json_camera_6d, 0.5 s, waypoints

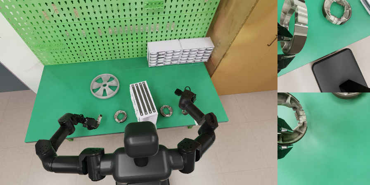R 451 107 1427, 27 40 87, 59 -79 18, 24. L -364 281 1348, 41 43 81, -26 90 -34, 26. Camera 1371, -2 -52 -85
{"right": {"position": [0.451, 0.107, 1.427], "rotation": [-0.759, -0.470, 0.452, 0.593, -0.786, 0.179], "gripper": 0.024}, "left": {"position": [-0.364, 0.281, 1.348], "rotation": [0.873, 0.071, -0.482, -0.264, 0.901, -0.344], "gripper": 0.026}}

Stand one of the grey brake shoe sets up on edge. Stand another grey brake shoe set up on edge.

{"right": {"position": [0.459, 0.111, 1.413], "rotation": [-0.728, -0.185, 0.661, 0.453, -0.853, 0.261], "gripper": 0.000}, "left": {"position": [-0.333, 0.300, 1.335], "rotation": [0.709, -0.124, -0.695, -0.182, 0.919, -0.349], "gripper": 0.000}}
